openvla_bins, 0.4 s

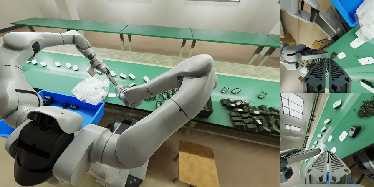R -174 -28 859, -37 -13 92, 42 86 29, 3. L -192 -72 858, 58 73 35, -41 -11 91, 9. Camera 751, 1 -70 -71

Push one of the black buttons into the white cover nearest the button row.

123 128 125 130 126 120 1 128 128 128 128 128 128 20
